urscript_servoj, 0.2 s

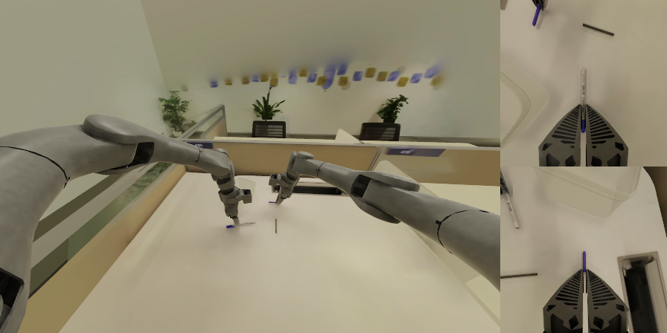R joints 12 -24 -72 -58 -3 -38 61, 658 -136 22, 18 15 -97, 97 -20 14, 6. L joints -44 26 124 -86 -63 47 -29, 515 96 23, 2 -10 -99, -99 -17 0, 7. Base. Camera 48 26 672, 84 0 -54, 0 -100 -1
servoj([0.2081, -0.4173, -1.2614, -1.0070, -0.0541, -0.6700, 1.0627]) # right
rq_move(242) # right
servoj([-0.7693, 0.4557, 2.1609, -1.5087, -1.0909, 0.8128, -0.4975]) # left
rq_move(240) # left
set_base([0.000, 0.000, 0.0000])

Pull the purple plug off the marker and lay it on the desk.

rq_move(255) # right
servoj([-0.7673, 0.4537, 2.1609, -1.5022, -1.0909, 0.8115, -0.5076]) # left
rq_move(218) # left
set_base([0.000, 0.000, -0.0003])
